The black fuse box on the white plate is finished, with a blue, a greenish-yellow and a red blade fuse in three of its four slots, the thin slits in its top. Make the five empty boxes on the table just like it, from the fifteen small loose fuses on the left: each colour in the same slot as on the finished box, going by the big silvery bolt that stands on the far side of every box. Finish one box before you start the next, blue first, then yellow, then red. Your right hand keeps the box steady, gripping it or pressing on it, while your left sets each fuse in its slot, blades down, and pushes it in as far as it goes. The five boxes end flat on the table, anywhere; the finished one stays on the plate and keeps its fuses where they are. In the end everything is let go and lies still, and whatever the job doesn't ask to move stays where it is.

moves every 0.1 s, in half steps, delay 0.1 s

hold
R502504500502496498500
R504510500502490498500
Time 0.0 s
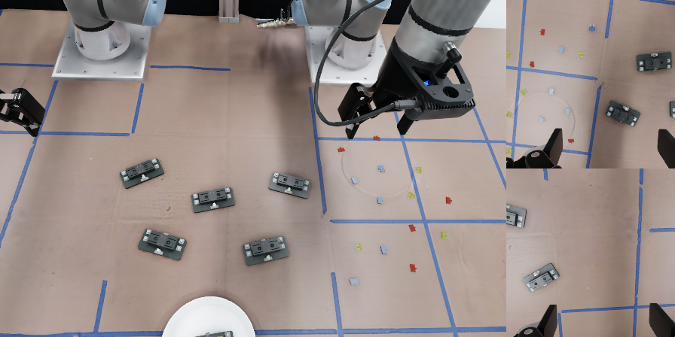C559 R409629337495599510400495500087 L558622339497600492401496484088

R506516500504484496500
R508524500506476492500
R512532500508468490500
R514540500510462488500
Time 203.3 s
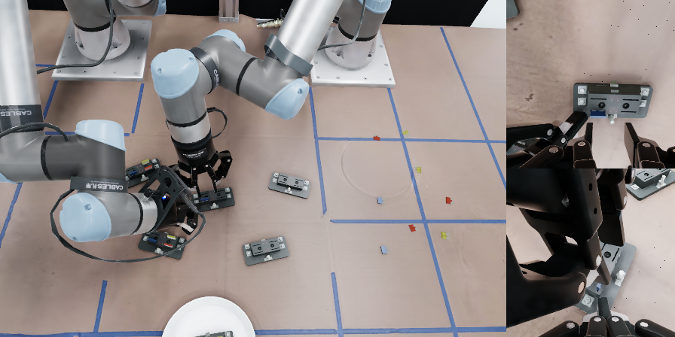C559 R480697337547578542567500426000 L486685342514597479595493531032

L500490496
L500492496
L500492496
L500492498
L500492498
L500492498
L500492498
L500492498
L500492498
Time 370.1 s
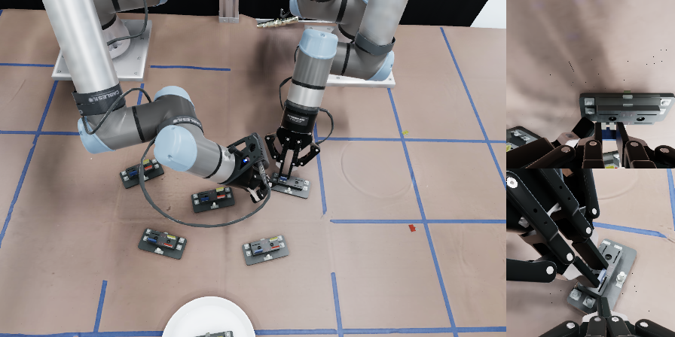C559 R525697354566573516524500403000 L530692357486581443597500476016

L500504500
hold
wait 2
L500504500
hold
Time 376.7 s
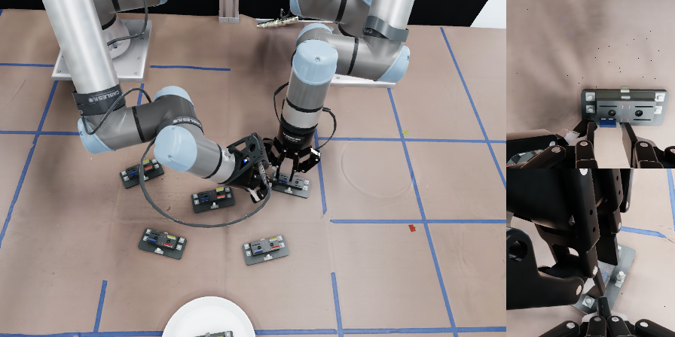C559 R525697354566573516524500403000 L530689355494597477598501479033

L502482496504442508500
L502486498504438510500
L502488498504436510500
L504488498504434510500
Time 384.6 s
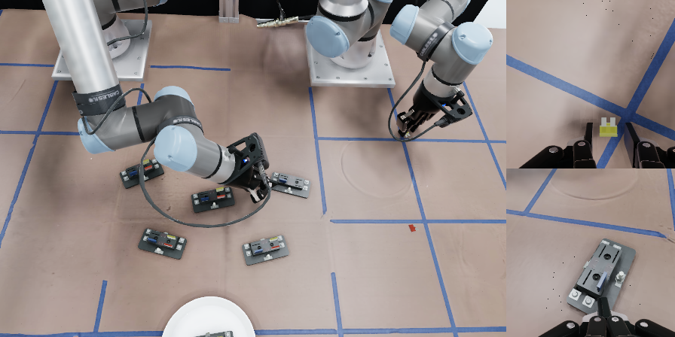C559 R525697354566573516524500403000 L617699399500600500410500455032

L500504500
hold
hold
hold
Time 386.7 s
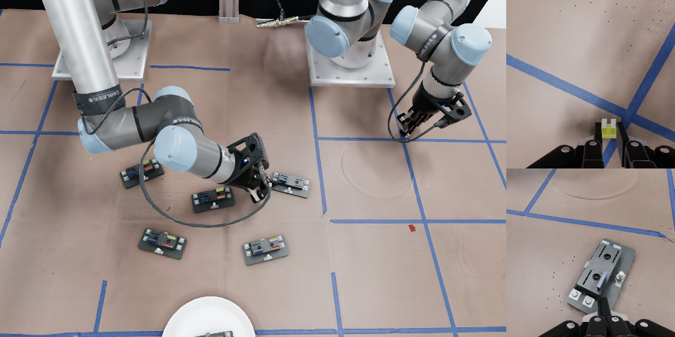C559 R525697354566573516524500403000 L617699399500600500410500456017

L502494498500638500490
L502496498500666500490
L502496498500682500490
L502498498500690500490
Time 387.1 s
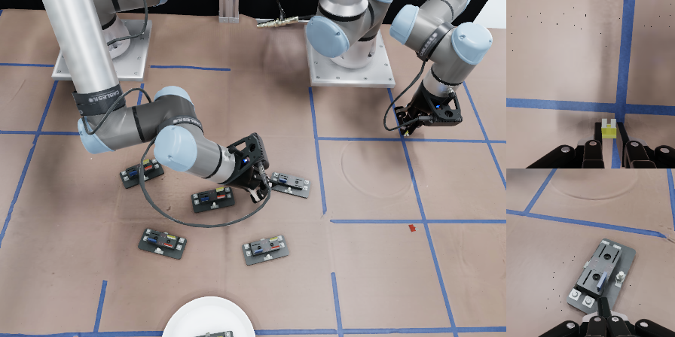C559 R525697354566573516524500403000 L617699399500600500401500510017

L502500498500650500490
L502502498500608500490
L502504498500570500490
L502504500500538500490
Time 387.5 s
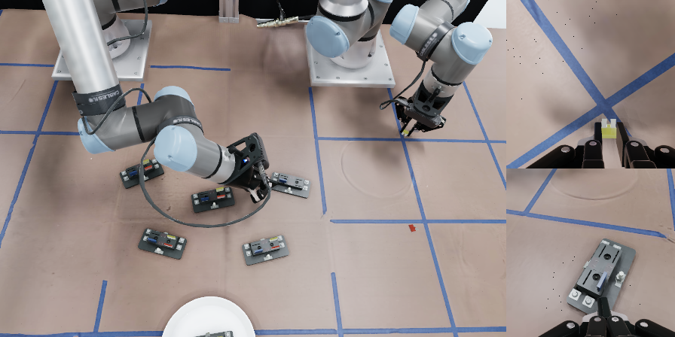C559 R525697354566573516524500403000 L617699399500600500422500562017

L502504500500518500490
L502502500500508500490
L500502500500504500516
L500502500500502500516
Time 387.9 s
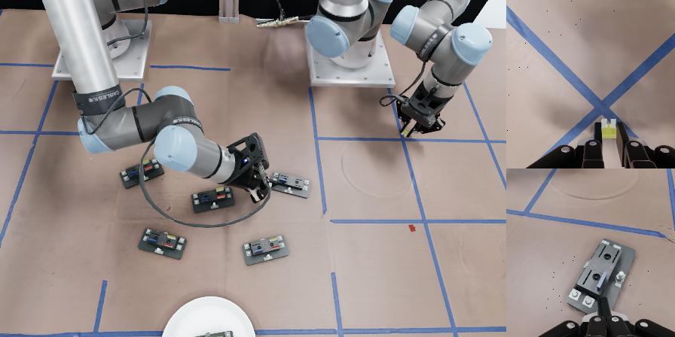C559 R525697354566573516524500403000 L617699399500600500427500568017

L500500500500502500516
L500500500500500500516
L500492500500500500515
L500484500
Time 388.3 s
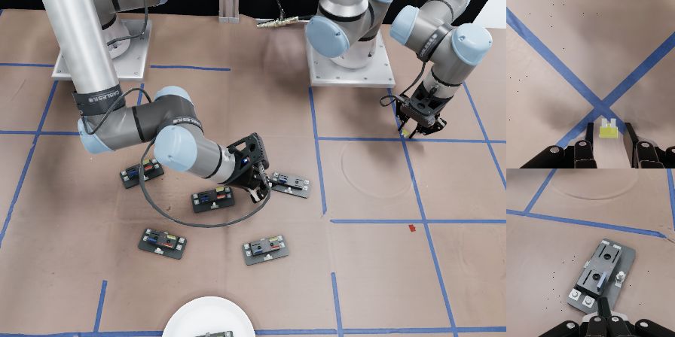C559 R525697354566573516524500403000 L617699399500600500427500568033

L500480500488500510500
L502476498478500520500
L502480498468500530500
L500486500462500536500
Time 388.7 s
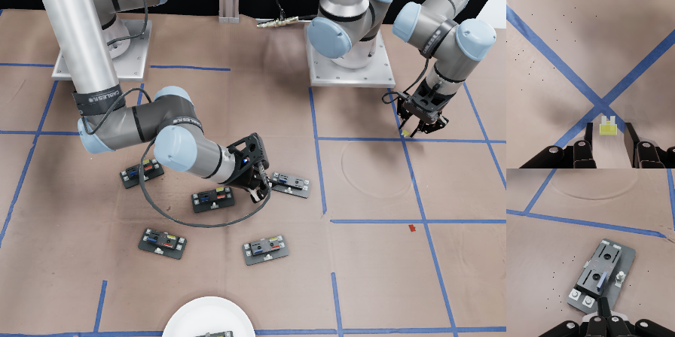C559 R525697354566573516524500403000 L617697399495600495427499568032

L500490500458500540500
L500492500454500540500
L500492498454500542500
L502492498452500542500
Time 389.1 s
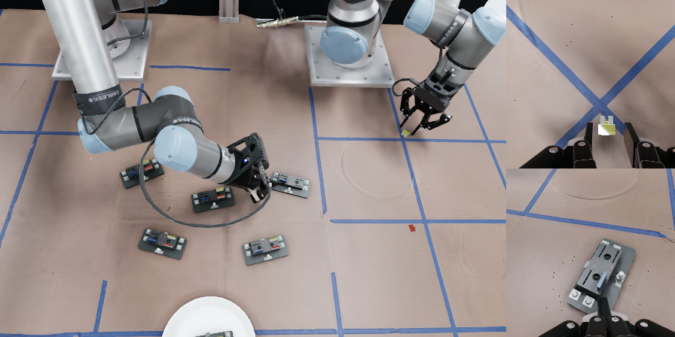C559 R525697354566573516524500403000 L617696399478595478427499569032

L502492498454498542500
L502492498454498542500
L502492498454498542500
L502490498454498542500
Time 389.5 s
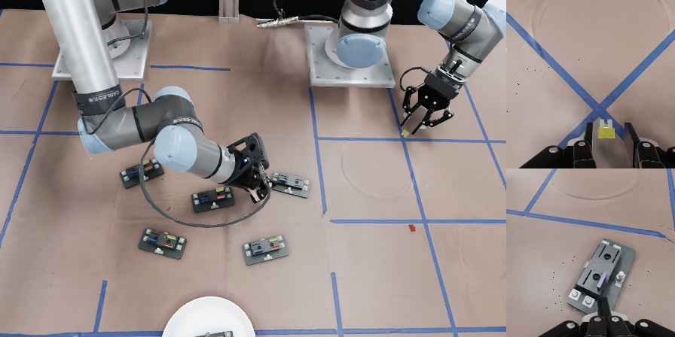C559 R525697354566573516524500403000 L617696399462584461427499569032

L504490500452498542500
L504490500452498542500
L504490500452498542500
L506490500454500542500
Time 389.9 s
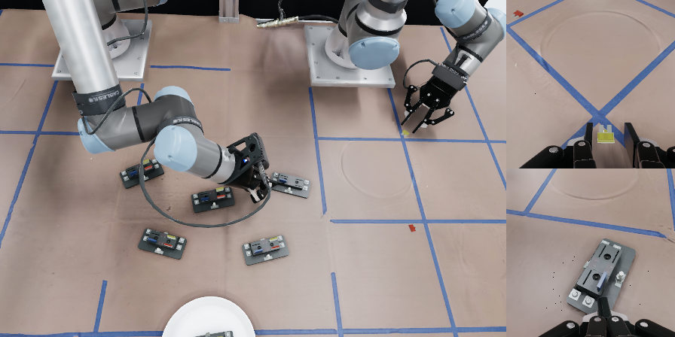C559 R525697354566573516524500403000 L617695399449567446427499569032

L504492500464500532500
L504494500476500522500
L504496500486500512500
L504498500494500506500
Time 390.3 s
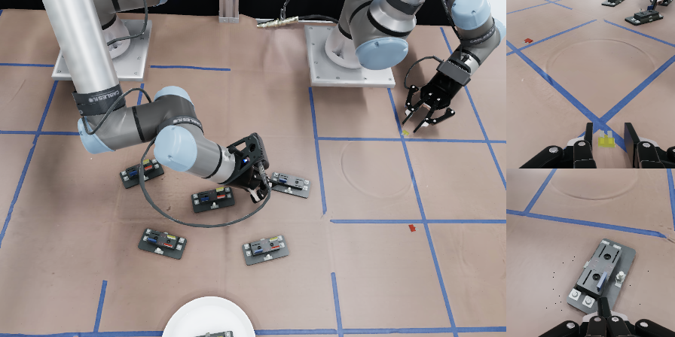C559 R525697354566573516524500403000 L617694399441551438427500569032

hold
hold
hold
hold
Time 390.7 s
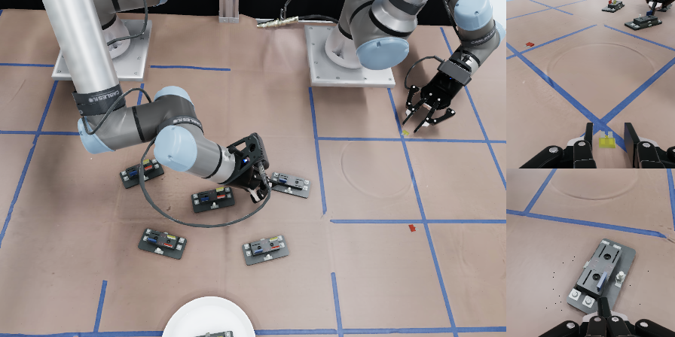C559 R525697354566573516524500403000 L618694399441550437427500569032

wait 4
L498502500500498500494
L498506500500496500494
L498508500500496500494
L498510500
L498510500
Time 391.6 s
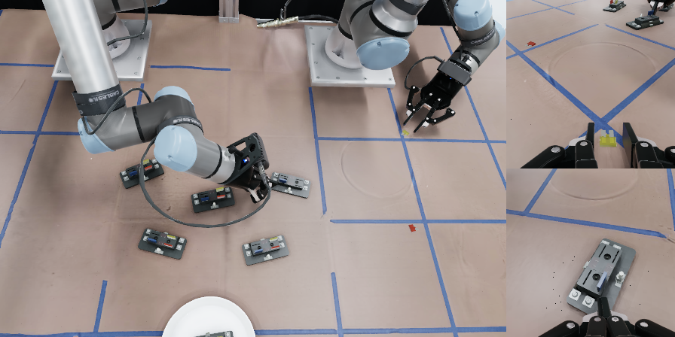C559 R525697354566573516524500403000 L618694399441550436426500568026

L498510500500496500500
L498508500
L498508500
L498508500
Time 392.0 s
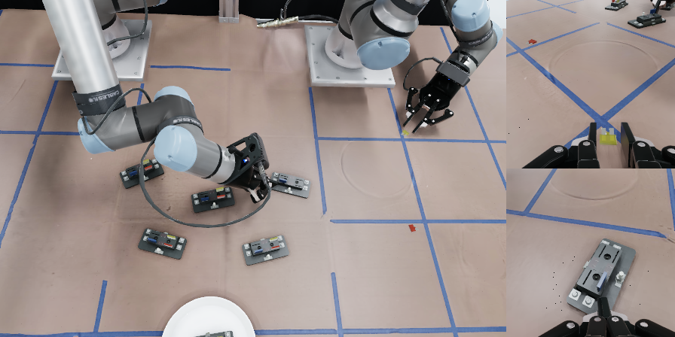C559 R525697354566573516524500403000 L618695399442550436426500567026

L498508500
L498510500
L498508500
L498508500
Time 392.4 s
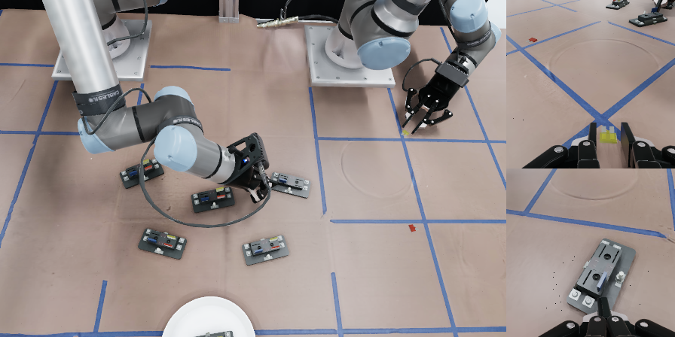C559 R525697354566573516524500403000 L617696399442550435425500567026

L498508500
L498506500
L498506500
L498504498
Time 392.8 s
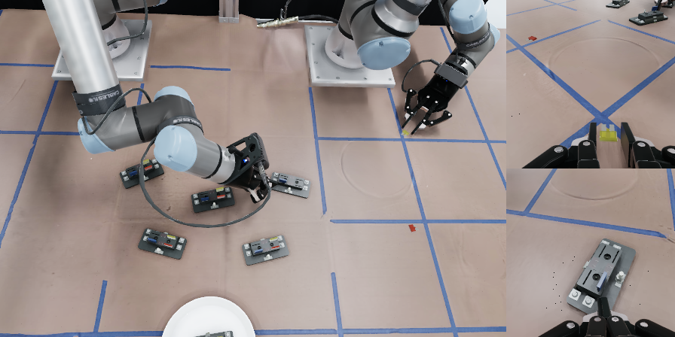C559 R525697354566573516524500403000 L617697399442550435425500567026

hold
hold
hold
hold
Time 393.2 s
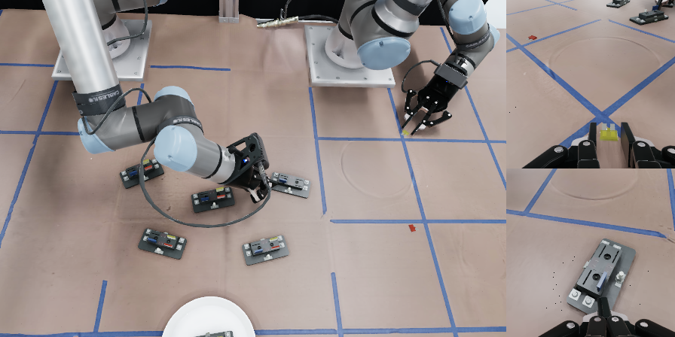C559 R525697354566573516524500403000 L618697399443550435425500566026

L498500500500500500474
L498500500500500500474
L500500500500500500474
hold
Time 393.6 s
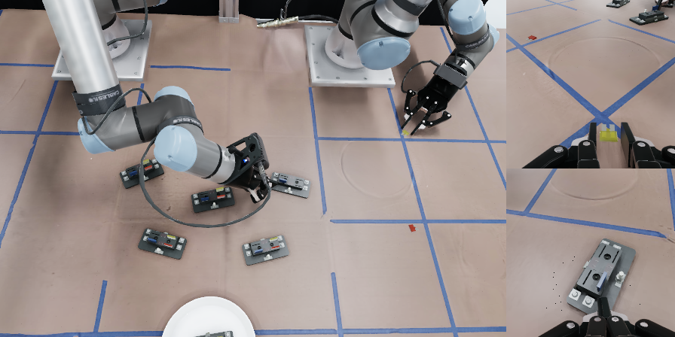C559 R525697354566573516524500403000 L617697399442550435425500566019

L500500502500500500481
L500500502500500500484
L500500502500500500484
L500500502500500500484
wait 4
L500488500
L500476498
L502476498
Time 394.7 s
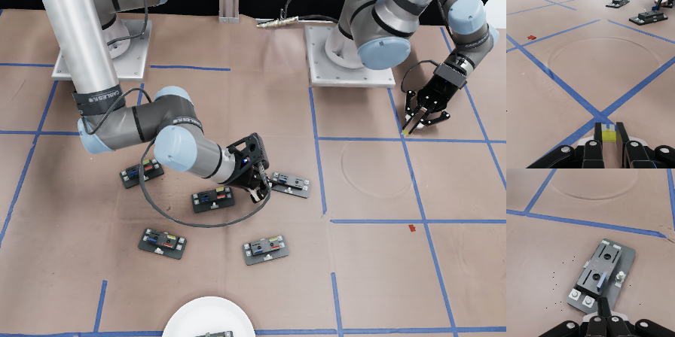C559 R525697354566573516524500403000 L617697399442550435425500566016

L502476498512500488490
L500478498524500478490
L498480498536500468490
L494480498544500460490
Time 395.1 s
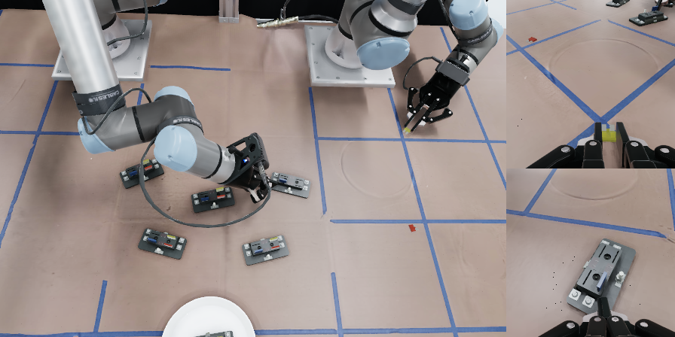C559 R525697354566573516524500403000 L617694399445557439425499567016

L492480496548500456490
L490478496548500454490
L492482496536498464490
L494486496524498474490
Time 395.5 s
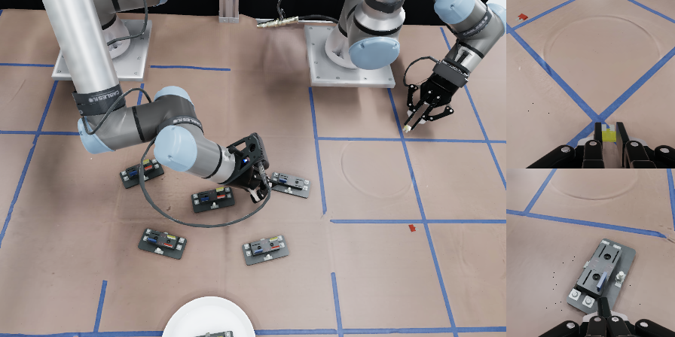C559 R525697354566573516524500403000 L616692399456576452426499567016

L498492496514498486490
L500496498506500492490
hold
hold
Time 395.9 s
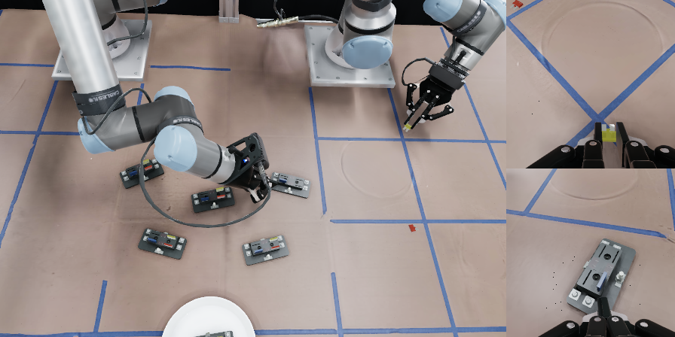C559 R525697354566573516524500403000 L616691399461581457425500566016

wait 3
L496500496500504496490
L488500492498518490490
L478500482496540478490
L464498472492568462490
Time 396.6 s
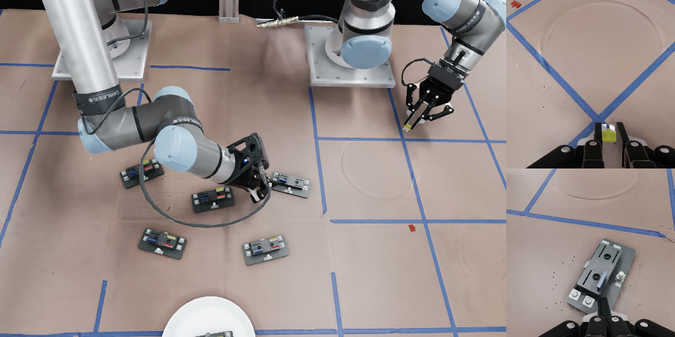C559 R525697354566573516524500403000 L615691398462582458428502570016

L450494460486594448490
L436488447483620436490
L421480433477640426490
L405472423471654420490
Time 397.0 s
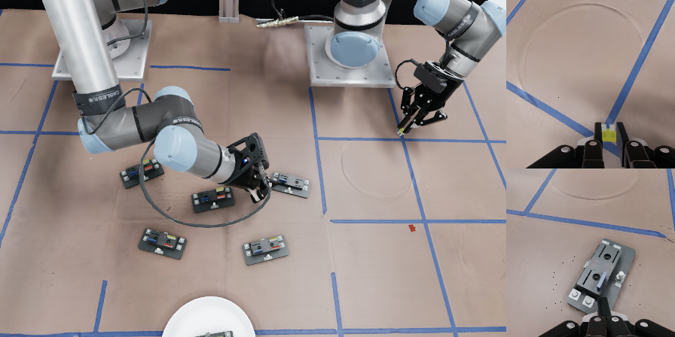C559 R525697354566573516524500403000 L608690393466589468464519591016

L391462415467664416490
L377452411461668416490
L365442411459666420490
L357434415459658424490
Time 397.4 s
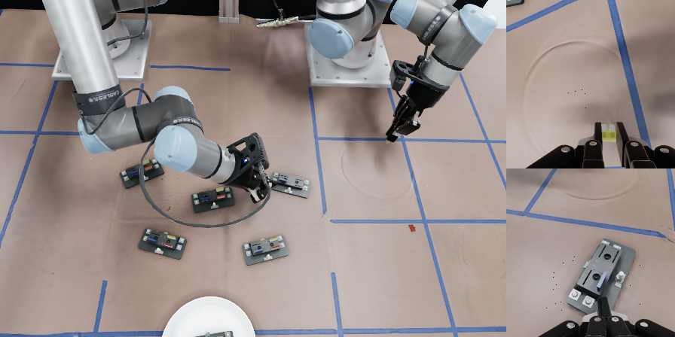C559 R525697354566573516524500403000 L595686383479594475538532587016

L355432425459646432490
L361434437463628440490
L378440451468606452490
L406454465476578464490
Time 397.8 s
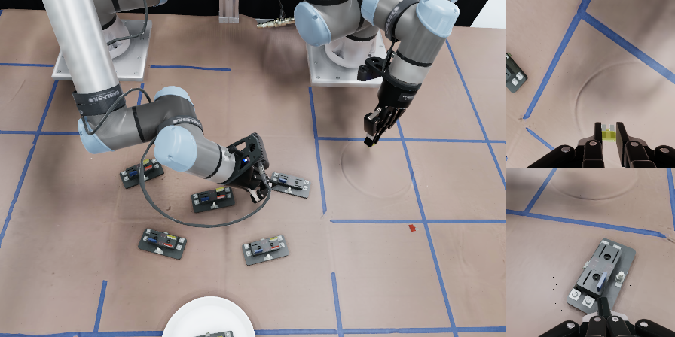C559 R525697354566573516524500403000 L578679375489594469586525544016

L438468479484550478490
L464480488490528488490
L482488494494514494490
L492494496496506496490
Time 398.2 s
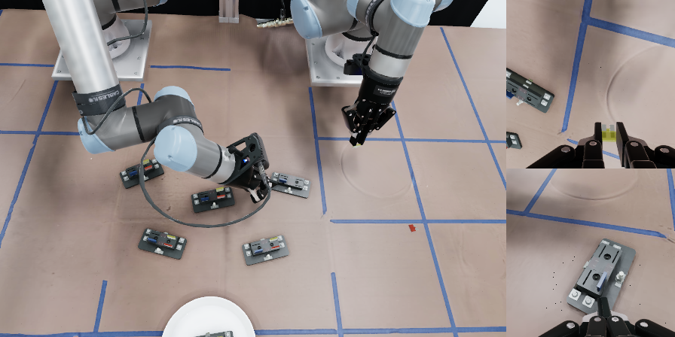C559 R525697354566573516524500403000 L571675372490593465595519524016

L498496496
hold
hold
hold
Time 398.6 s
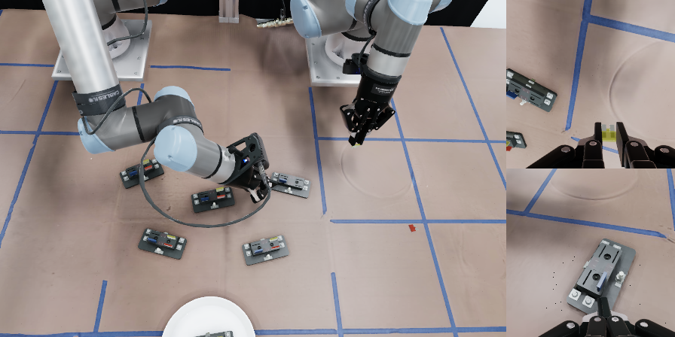C559 R525697354566573516524500403000 L571674372491593464596518522016

hold
L494504496500504500490
L482510484498512496490
L460518468494522490490
L434528449488536486490
L407538437482546480490
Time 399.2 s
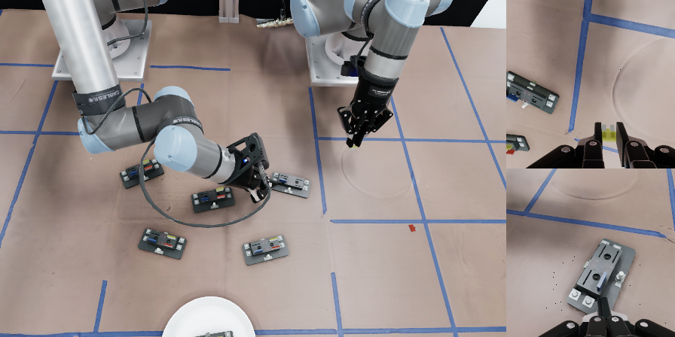C559 R525697354566573516524500403000 L568676370491593463597516517016

L381548433478554478490
L365554437474558478490
L358556447474556478490
L368552461476550482490
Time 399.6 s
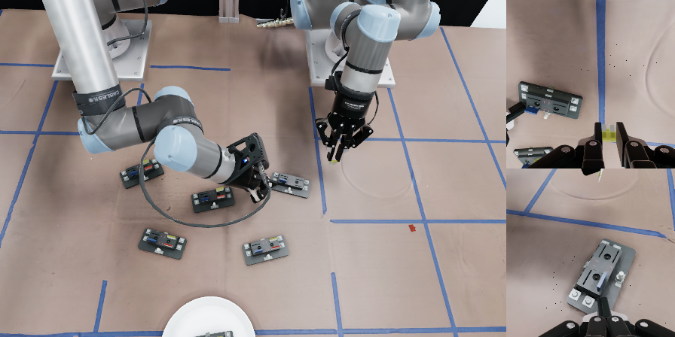C559 R525697354566573516524500403000 L554682362490590457600507493016

L394540475482538486490
L428528485488526490490
L456516492492516494490
L476508496496508498490
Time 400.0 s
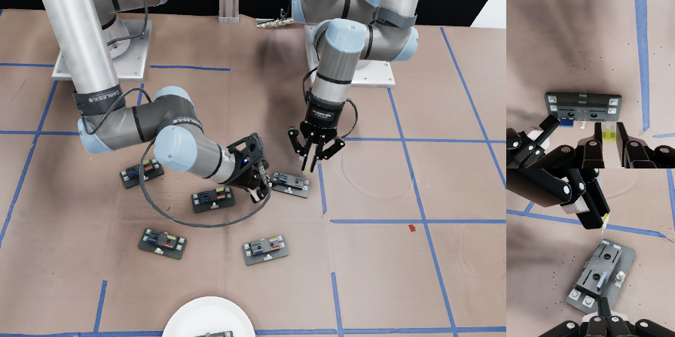C559 R525697354566573516524500403000 L542687359489587452598501478016

L488502496
L494500498
hold
hold
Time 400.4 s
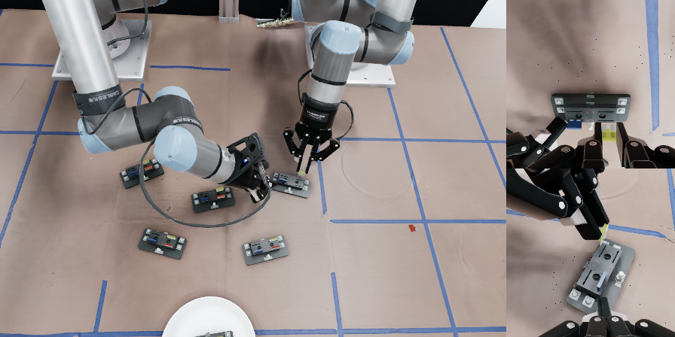C559 R525697354566573516524500403000 L541687359488587452597500477016

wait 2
L500504498
L500510500
L500514500
L502514502
L502516502
L502514502
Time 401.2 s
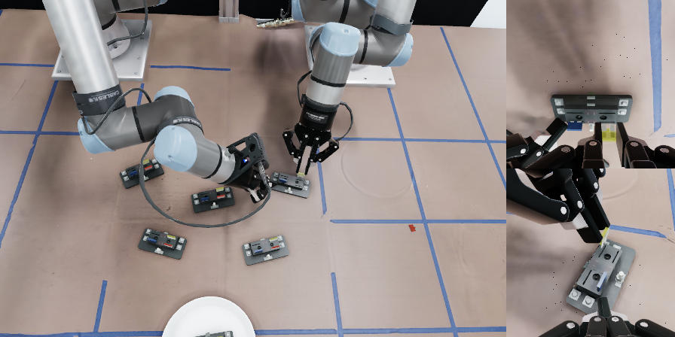C559 R525697354566573516524500403000 L541688359488587451597500476016

L502514502
L502514502
L500512502
L500512502
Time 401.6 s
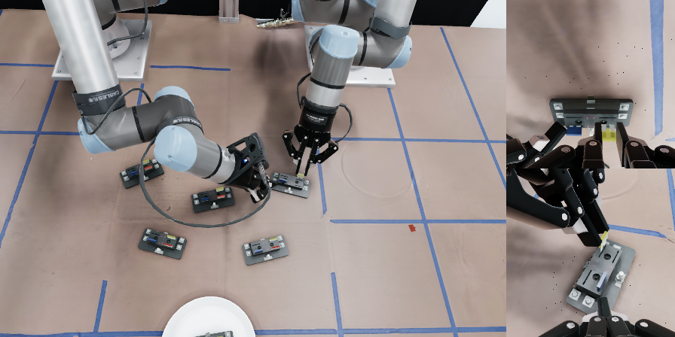C559 R525697354566573516524500403000 L541690359488587451597500476016

L500510502
L502510502
L502510502
L502510502
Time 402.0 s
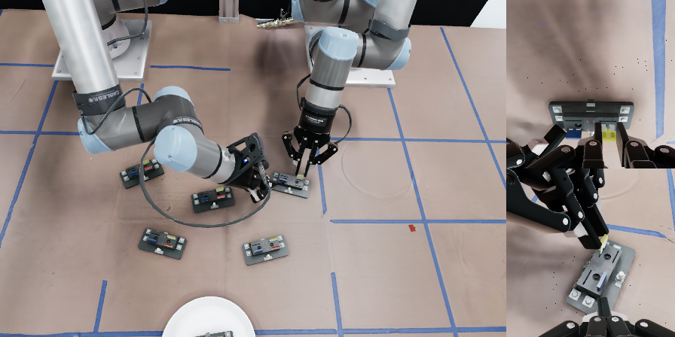C559 R525697354566573516524500403000 L541691359488587451597500476016

L502510502
L500508502
L500508502
L500508502
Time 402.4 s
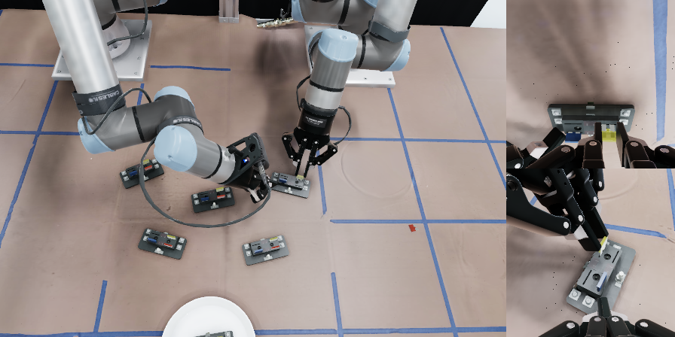C559 R525697354566573516524500403000 L541692359488587451597500476016

L500508502
L500510502
L500508500
L502508500
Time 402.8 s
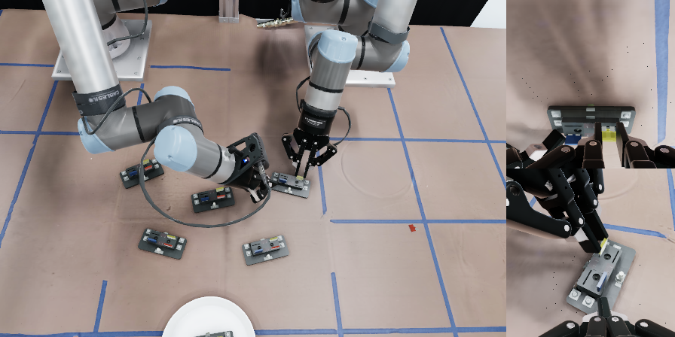C559 R525697354566573516524500403000 L541693359488587451597500476016

L502506502
L502504502
hold
hold
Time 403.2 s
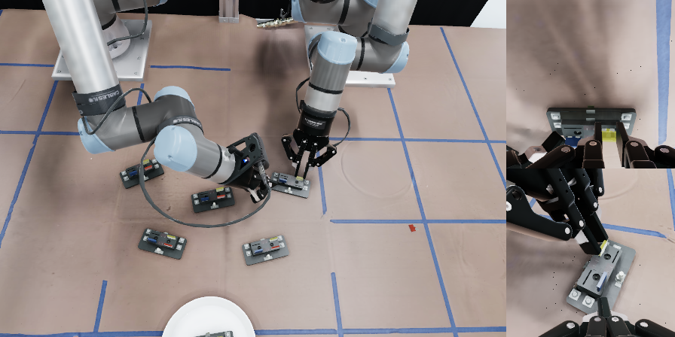C559 R525697354566573516524500403000 L541693359488587451597500476016

hold
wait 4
L500500498500502500516
L500500498500502500516
L500500498500502500516
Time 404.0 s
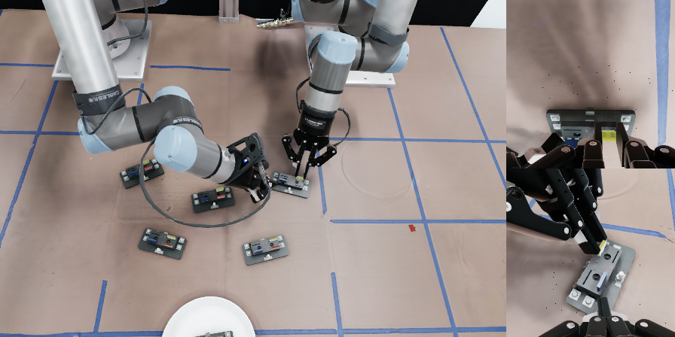C559 R525697354566573516524500403000 L541693359488587452597500476016

L498498500500500500516
L498486500500500500516
L498474500
L498466498
